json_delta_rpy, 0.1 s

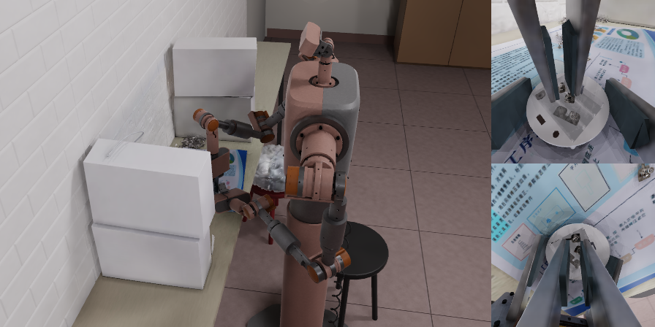R 377 -117 32, 0 1 -100, -59 -81 -1, 9. L 368 -112 20, 54 -76 -36, -82 -58 0, 64. Camera 23 1491 1279, 12 -82 -56, -99 -14 0

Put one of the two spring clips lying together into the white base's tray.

{"right": {"position": {"x": 1.4, "y": -4.4, "z": 6.7}, "rotation": {"roll": -0.2, "pitch": 0.0, "yaw": -0.3}, "grip": 0.19}, "left": {"grip": 0.76}}
